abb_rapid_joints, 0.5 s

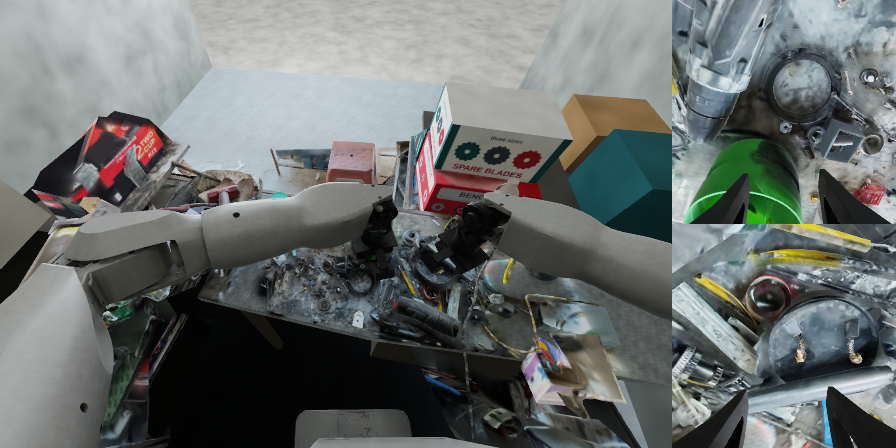R joints -50 -58 75 107 20 -22 77, 481 -232 122, -1 1 -100, 90 44 -1, 47. L joints 64 28 -90 -94 -27 -10 79, 509 -26 125, 1 0 -100, -19 98 0, 42. Torso joints -39. Base. Head 0 55. Camera 162 58 767, 57 0 -82, -1 -100 -1
T_ROB_R: MoveAbsJ [-49.9,-58.1,75.0,106.9,20.3,-22.2,76.5], vmax, fine, tool0;
T_ROB_R: g_MoveTo 47.5;
T_ROB_L: MoveAbsJ [64.0,27.6,-90.2,-94.3,-26.9,-10.0,79.4], vmax, fine, tool0;
T_ROB_L: g_MoveTo 41.6;
Set_torso [-39.1];
Set_base [0.0,0.0,0.0];
Set_head [0.0,55.4];

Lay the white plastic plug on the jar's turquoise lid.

T_ROB_R: MoveAbsJ [-50.4,-58.6,75.8,107.9,21.6,-18.1,76.8], vmax, fine, tool0;
T_ROB_R: g_MoveTo 48.3;
T_ROB_L: MoveAbsJ [63.3,31.7,-92.2,-104.4,-29.3,-11.4,79.5], vmax, fine, tool0;
T_ROB_L: g_MoveTo 42.3;
